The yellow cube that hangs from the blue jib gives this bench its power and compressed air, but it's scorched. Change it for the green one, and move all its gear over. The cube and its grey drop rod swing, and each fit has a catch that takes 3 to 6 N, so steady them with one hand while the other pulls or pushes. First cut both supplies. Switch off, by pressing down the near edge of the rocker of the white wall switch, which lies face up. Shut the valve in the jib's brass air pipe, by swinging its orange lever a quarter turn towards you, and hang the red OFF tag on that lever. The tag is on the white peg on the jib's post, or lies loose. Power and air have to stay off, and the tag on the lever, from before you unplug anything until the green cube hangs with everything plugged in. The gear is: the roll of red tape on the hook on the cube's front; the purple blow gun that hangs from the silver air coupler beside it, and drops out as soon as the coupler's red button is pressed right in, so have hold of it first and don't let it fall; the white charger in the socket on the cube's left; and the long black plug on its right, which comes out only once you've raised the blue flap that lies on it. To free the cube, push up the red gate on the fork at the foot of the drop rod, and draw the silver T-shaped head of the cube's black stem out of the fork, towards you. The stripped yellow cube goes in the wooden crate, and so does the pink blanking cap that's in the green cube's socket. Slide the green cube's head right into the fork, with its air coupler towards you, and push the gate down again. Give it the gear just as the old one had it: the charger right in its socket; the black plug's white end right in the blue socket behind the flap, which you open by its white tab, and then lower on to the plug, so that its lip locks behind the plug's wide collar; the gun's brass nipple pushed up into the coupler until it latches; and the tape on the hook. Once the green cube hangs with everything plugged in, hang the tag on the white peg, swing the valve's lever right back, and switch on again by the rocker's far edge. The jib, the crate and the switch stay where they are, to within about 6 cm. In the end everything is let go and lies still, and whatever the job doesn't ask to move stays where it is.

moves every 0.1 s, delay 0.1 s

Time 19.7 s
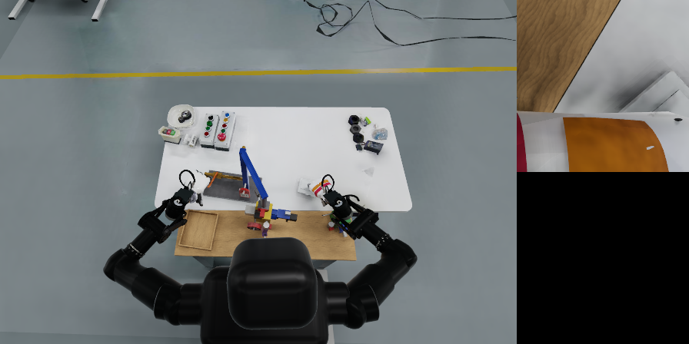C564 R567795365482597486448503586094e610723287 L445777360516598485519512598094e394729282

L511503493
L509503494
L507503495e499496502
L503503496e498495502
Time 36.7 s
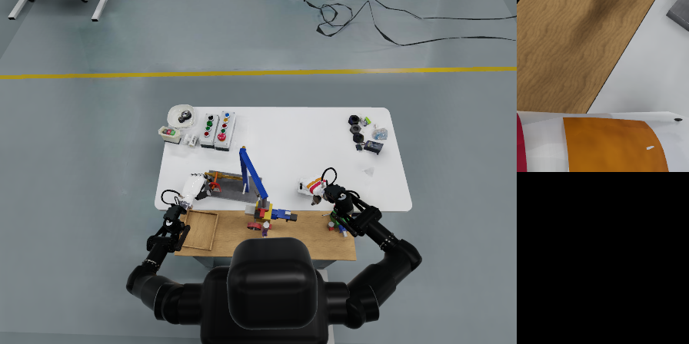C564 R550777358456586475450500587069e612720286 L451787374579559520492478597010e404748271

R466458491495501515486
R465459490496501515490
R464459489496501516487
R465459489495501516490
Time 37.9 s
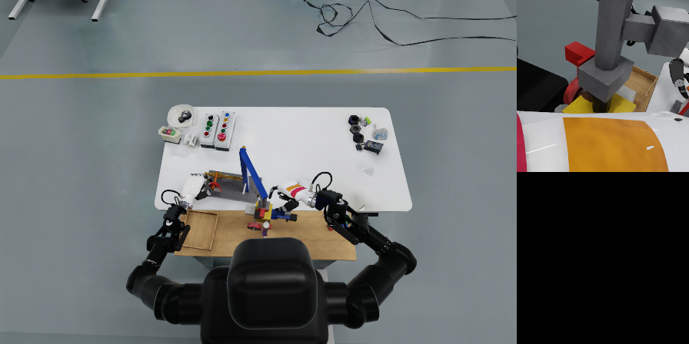C564 R515750340418545464455489589041e609726285 L451787374579559520492477597010e404748271

R491503495
R490505495
R489505494
R493502496
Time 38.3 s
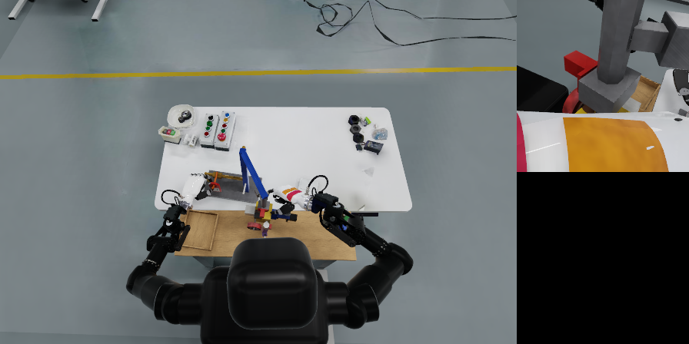C564 R510752337418543463455489589041e608728286 L451787374579559520492477597010e404748271

R495502497e501495503
R495503498e501495504
R494502497
R493502497
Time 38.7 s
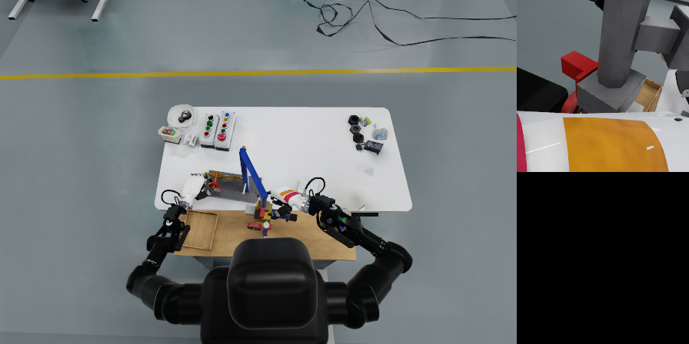C564 R508753336417543463455490589041e607728286 L451787374579559520492477597010e404748271

R493502497
R495501498
R498500499500500500469
R499500500500500500469e502495502
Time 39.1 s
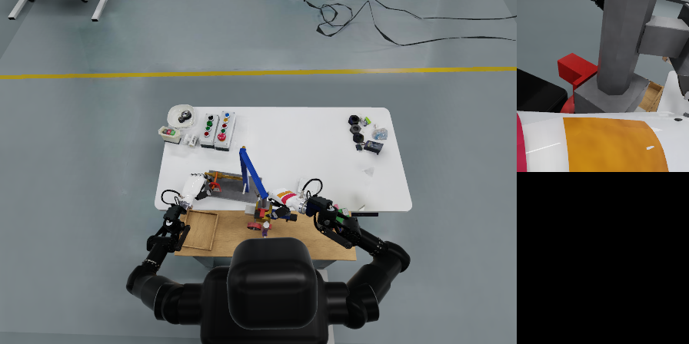C564 R507754336417543463455489589019e607728287 L451787374579559520492477597010e404748271

R499500499500500500492e502495502
R500500499501500500492
R500499499500500500492
hold
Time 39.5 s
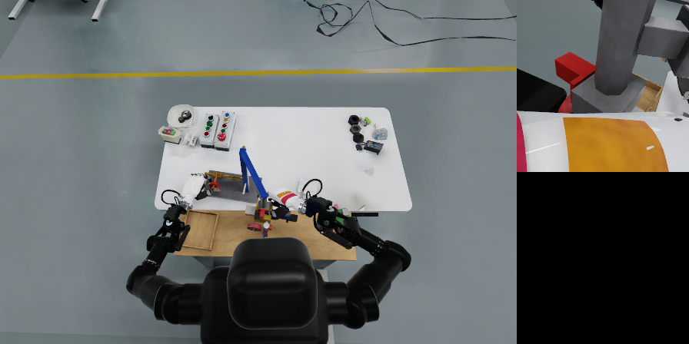C564 R506754335417543463455489589019e607728287 L451787374579559520492477597010e404748271

hold
hold
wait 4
L500500500499500500525
L500500500499500500525
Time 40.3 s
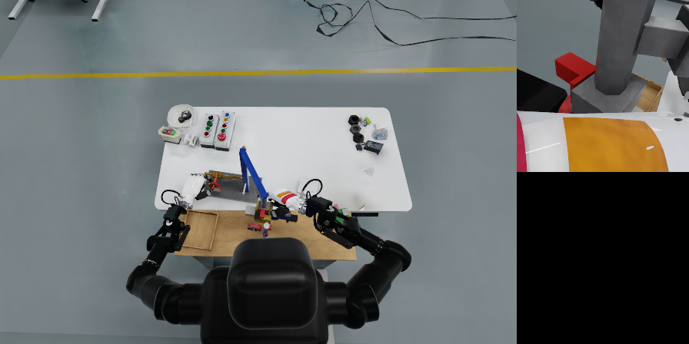C564 R507754335417543463455489589019e607727287 L451787374579559520492478597012e404748271

L500500499500500500515
L500500499500500500505
hold
hold
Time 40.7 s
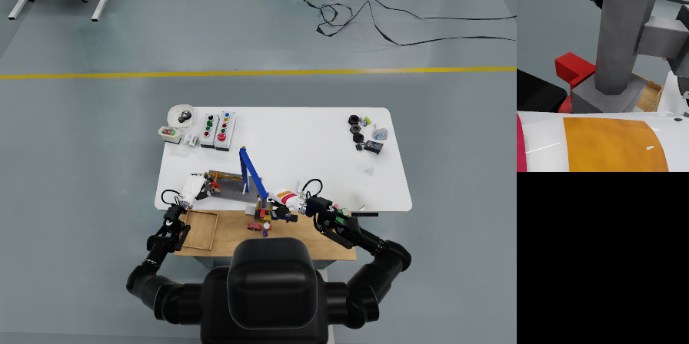C564 R507754335417543463455490589019e607727287 L451787374579559520492478597025e404748271

hold
L493496498
L487491497
L483488497
L483488496
L487493491500500501508
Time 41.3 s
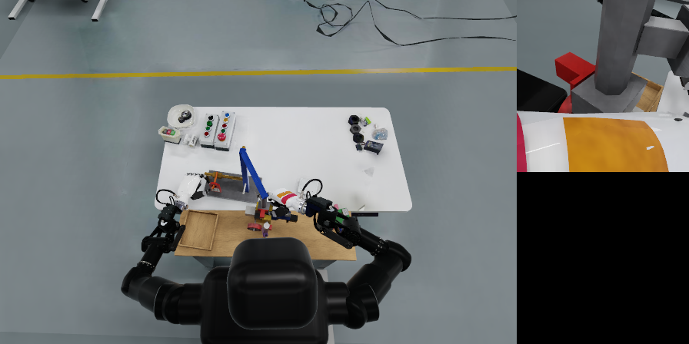C564 R507754335417543463455490589019e607727287 L445782372579558520492478597025e401745269

L493498487499499503508
L495501485499498503506
L496499485500498503500
L495500485500498503500
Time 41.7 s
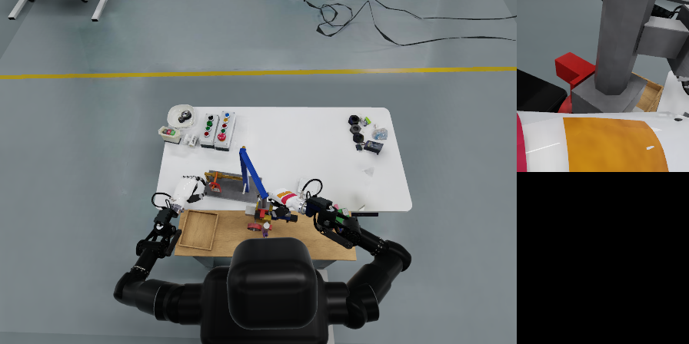C564 R507754335417543463455490589020e607727287 L443781368577561521491478597030e397743265

L495499485500498503500
L495500485499497503500
L496500487499498502500
L502500489498500502508
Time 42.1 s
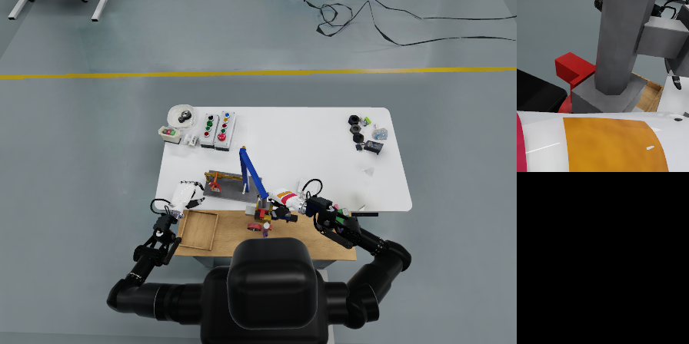C564 R507754335417543463455490589020e607727287 L442781361573564522489479597030e395740259

L506499489498501502508
L510499489497503501505
L510501488496503501500
L509499489497502501500
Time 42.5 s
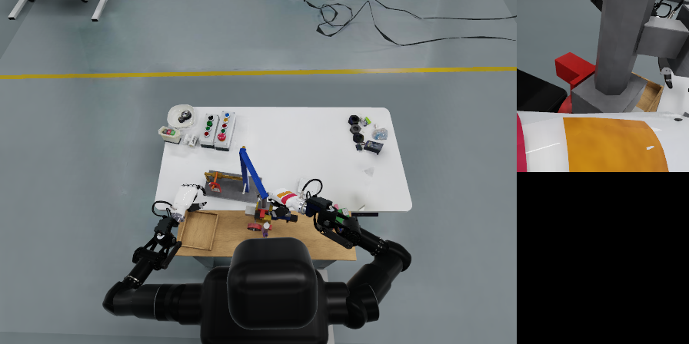C564 R507754335417543463455490589020e607727287 L445781357572567518492483598034e393739258

L509499489497502501500
L508500490497502501500
L509500491497502501508
L511500491497503501508
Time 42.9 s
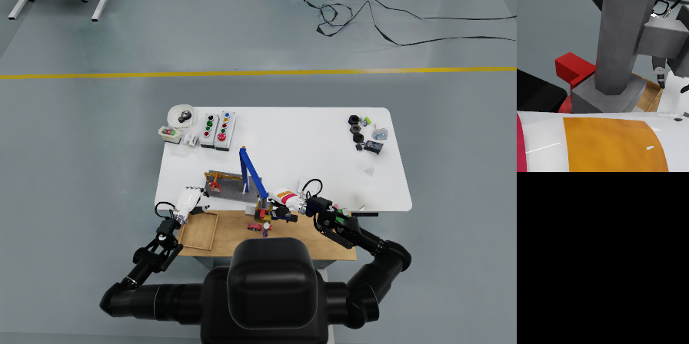C564 R507754335417543463455490589020e607727287 L449781353572568513494487599036e392737257

L512499492497503500506
L512499493497503500500
L513499493497503501500
L512498493497503501500
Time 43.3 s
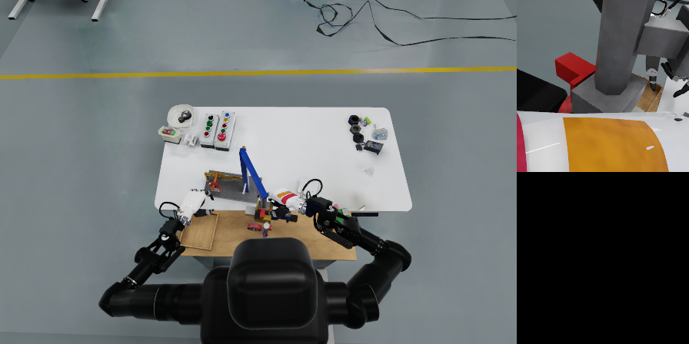C564 R507754335417543463455490589020e607727287 L454781349572570506499492600038e392737257

L512497493497503500500
L511498494497503500500
L512499495498503500506
L513500497498504499506
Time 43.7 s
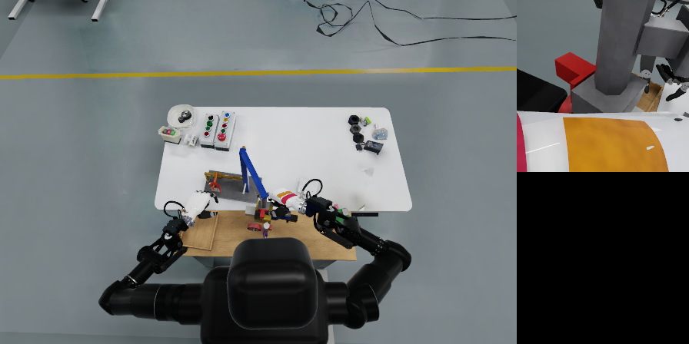C564 R507754335417543463455490589020e607727287 L458781347571570500503497600040e392737259

L515500497498505499505
L515500498498504499500
L515499498498504498500
L515499498498504498500
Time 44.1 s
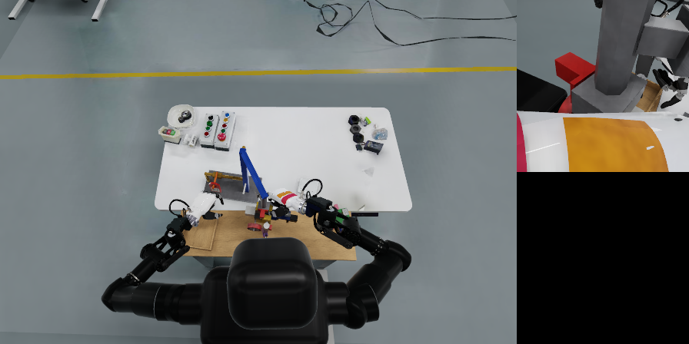C564 R507754335417543463455490589020e607727287 L465781345572569493509500600041e393738261

L514500498498504499500
L512500498499504499500
L512500499499504499506
L514501498498504499506
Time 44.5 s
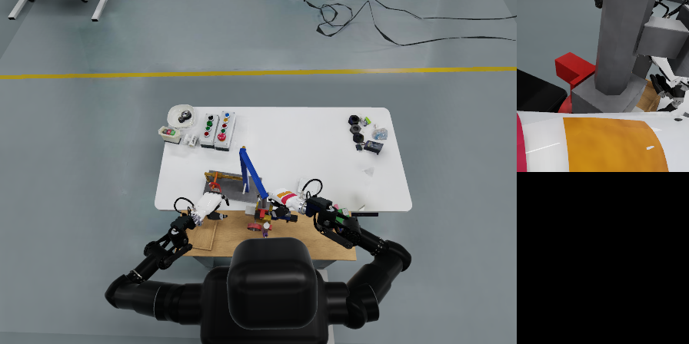C564 R507754335417543463455490589020e607727287 L469782344572568487515503599042e395740264

L515500498498504499500
L515500498498504499500
L515500498498504498500
L515499498498504498500
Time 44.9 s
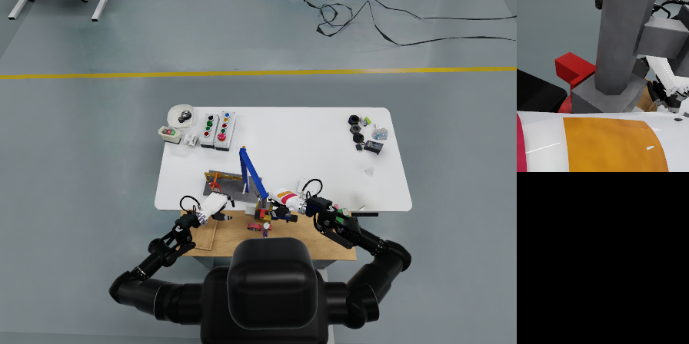C564 R507754335417543463455490589020e607727287 L475782342573566480521506598043e397741267

L515500498498504499500
L513500499499504499500
L512499499499504499506
L510500499499503499506
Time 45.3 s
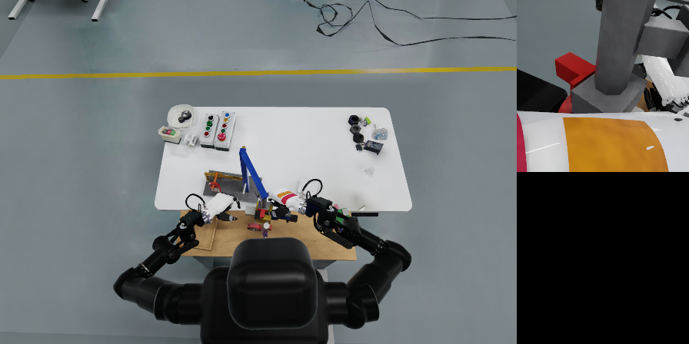C564 R507754335417543463455490589020e607727287 L480783341572565474527508596045e399743269

L510500499499503499500
L509500498498503499500
L509499499
L508500499499502499500
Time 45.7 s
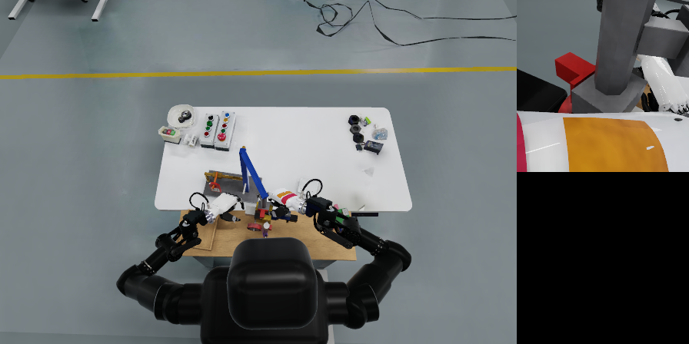C564 R507754335417543463455490589020e607727287 L483783340572563471530510595046e400744271

L507500499
L506500500499502500500
L506500499
L506500500
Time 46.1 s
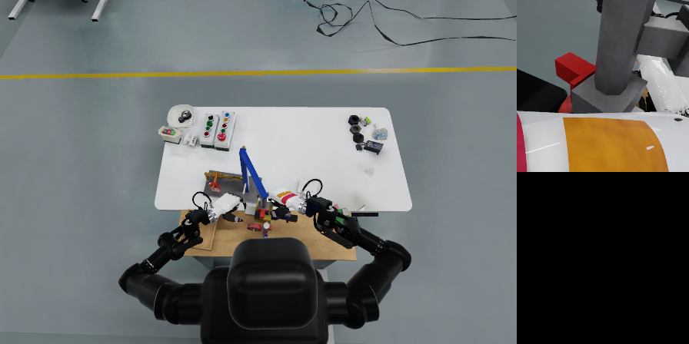C564 R507754335417543463455490589020e607727287 L486783340571563468533511594046e401744273

L505500499500501499500
L505499499499502499500
L505500500
L505500500
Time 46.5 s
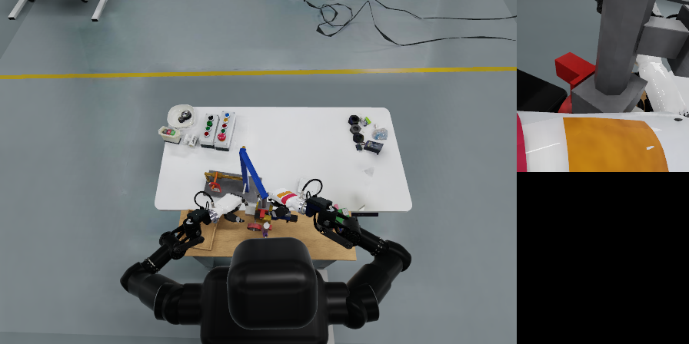C564 R507754335417543463455490589020e607727287 L488783339571562466534512593046e402745274

L505500500500502499500
L505500500
L504500500499501500500
L504500499
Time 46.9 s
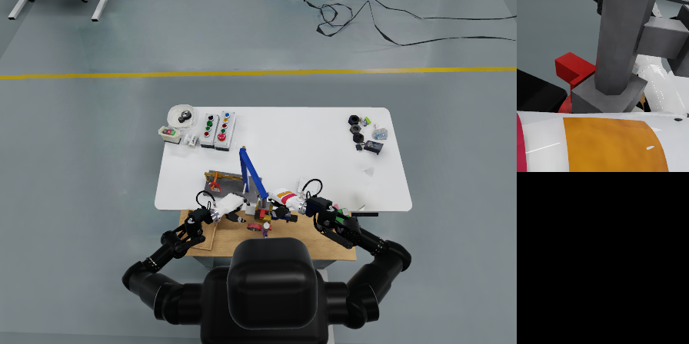C564 R507754335417543463455490589020e607727287 L490783339571561464536512592046e403745275

L505500500499501500500
L504500500
L502500501
hold
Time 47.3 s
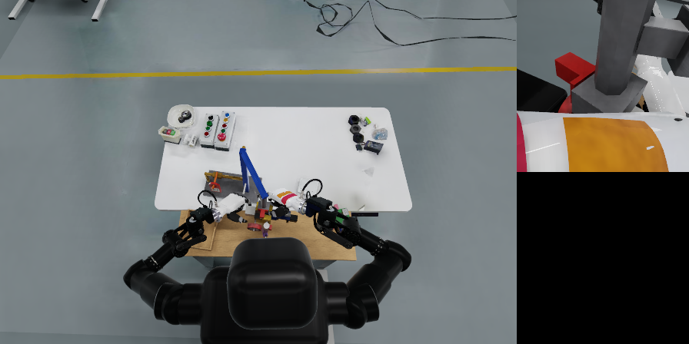C564 R507754335417543463455490589020e607727287 L491783339570561463537513592046e403745276

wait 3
L495483500499503498500
L489466501498505497500
L484459505499504497500
L485460503499504497500
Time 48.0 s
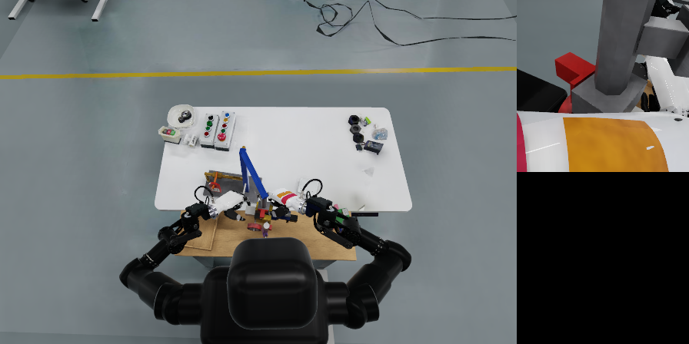C564 R507754335417543463455490589020e607727287 L488772339571556457542514589046e401741277

L497462502502499502500
L510463502505494506500
L513477498504497504500
L508493497
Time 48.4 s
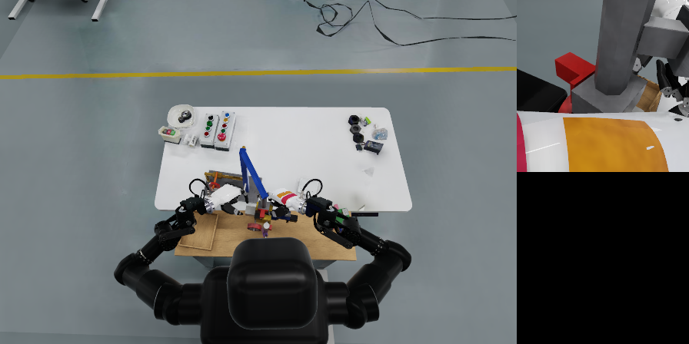C564 R507754335417543463455490589020e607727287 L489759340570560462538513592046e399738280

L504502497
L504503498
L504503498
L503502498
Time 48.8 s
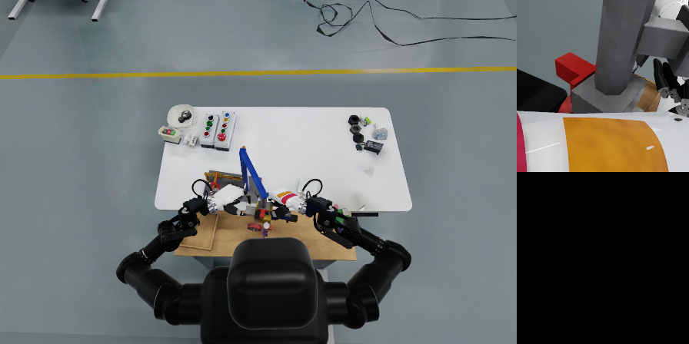C564 R507754335417543463455490589020e607727287 L490760339570561462538513591046e400739281

L502501498
L502502499
L503502498
L504502498
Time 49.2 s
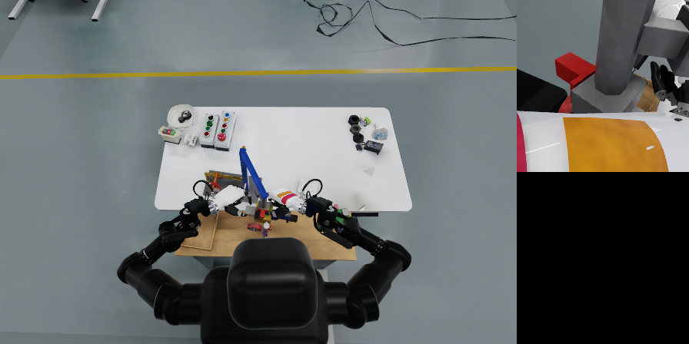C564 R507754335417543463455490589020e607727287 L491761338570561462538513591046e401739281

L504502498
L503502498
L503503498
L503503498
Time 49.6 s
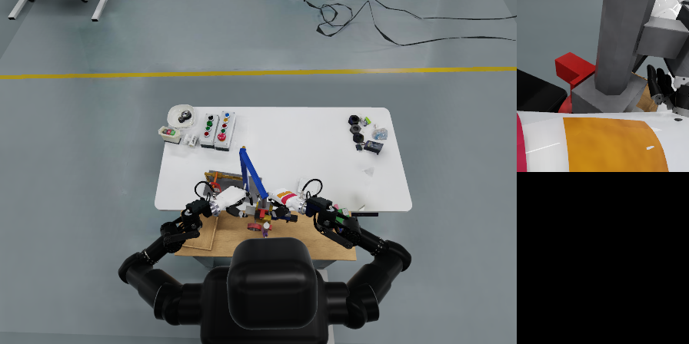C564 R507754335417543463455490589020e607727287 L492762338570561462538513591046e401740281

L502501498
L501500499500500499471
L501500500500500499471
L501500500500500500488
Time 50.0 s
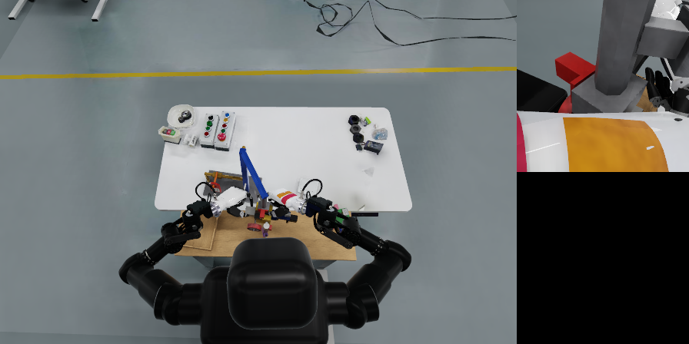C564 R507754335417543463455490589020e607727287 L493762337570560462538513592036e401740280

L500500499500500500488
L500500499500500500488
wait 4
L496500500
L492500501
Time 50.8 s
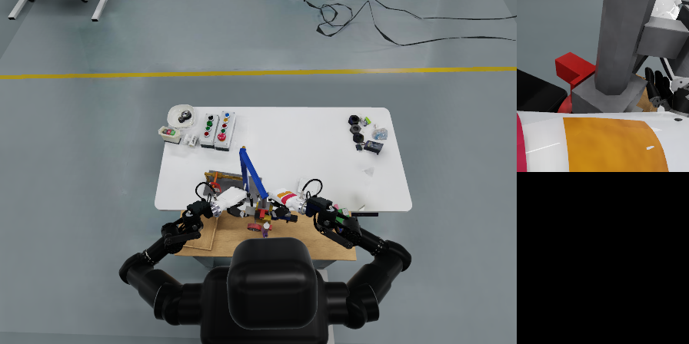C564 R506754335417543463455490589020e607727287 L493762337570560462538513591036e401740280

L490500503
R501500502 L490501504
R501500502 L490501504
R501500502 L491501503
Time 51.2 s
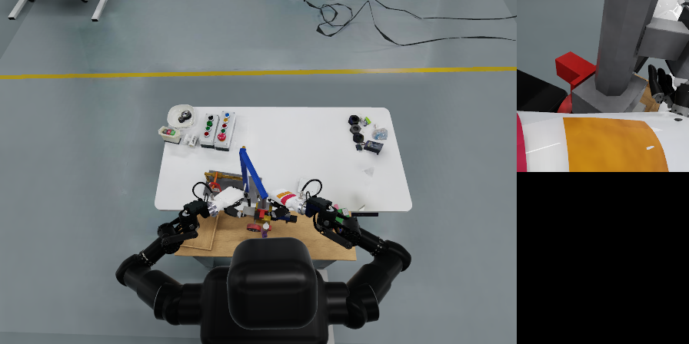C564 R506754335417543463455490589020e607727287 L490762337570560462539513591036e399739279

L492501503
L493501503
L493500503
L493500503
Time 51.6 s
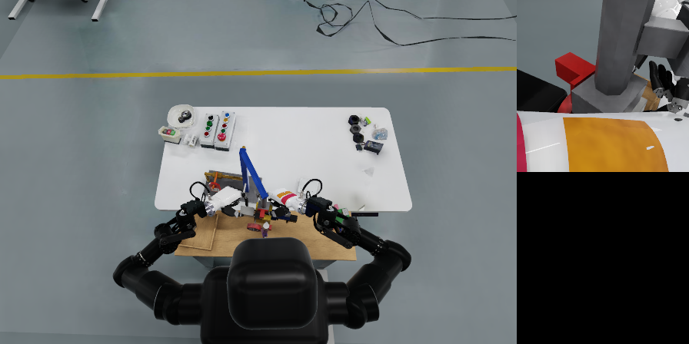C564 R506754335417543463455490589020e607727287 L488762338570560462539513591036e398738278

L494501503
L495501503
L494500503
L494499504
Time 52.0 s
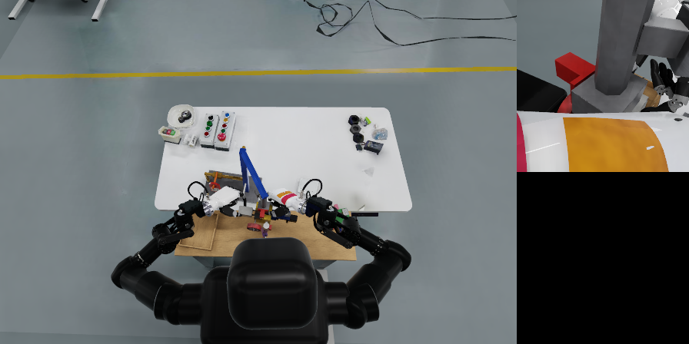C564 R506754335417543463455490589020e607727288 L486762338570560462539513591036e397737277

L494500504
L494500503
L494500503
L494500503
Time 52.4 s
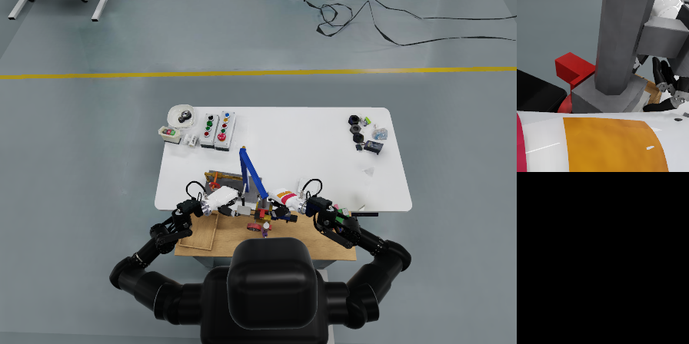C564 R506754335417543463455490589020e607727288 L484762338570560462539513591036e396736276

L494500503
L494500503
L496500503
L498500503
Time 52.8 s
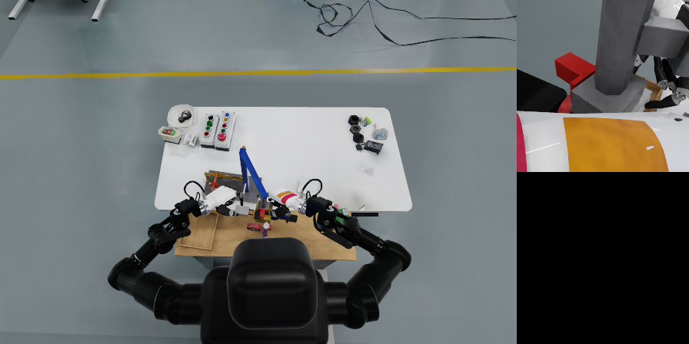C564 R506754335417543463455490589020e607727288 L483762338570560462539513591036e395736276

L498500503
L498500503
L499500502
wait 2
L497504498500496500490
L495509494499493500490
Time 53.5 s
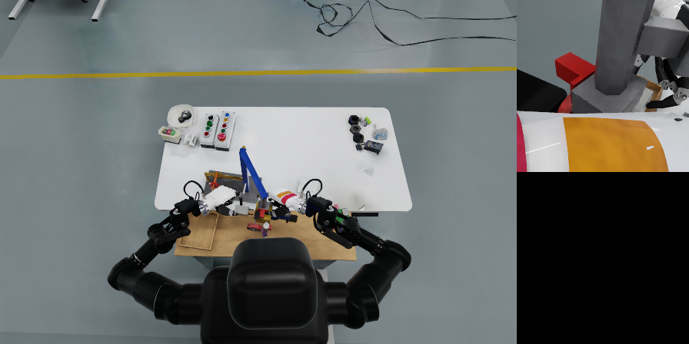C564 R506754335417543463455490589020e607727288 L482763339571560464536512592036e395736274

L495512490498493500490
L495512490499493500490
L497509492500495500490
L496510492499495500490
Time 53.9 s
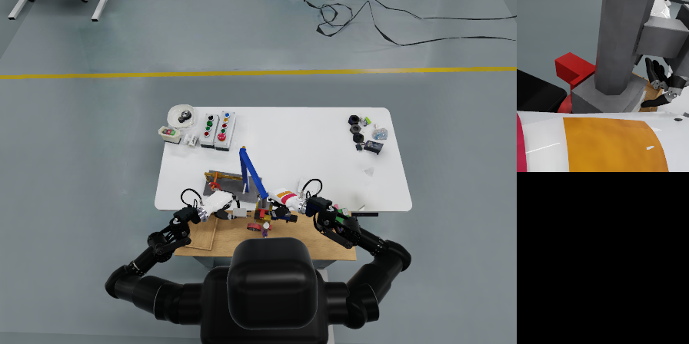C564 R506754335417543463455490589020e607727288 L480767336574560471527513595036e394737269

L495511492499493500490
L495512490499493500490
L496512489498493500490
L497510491498495500490
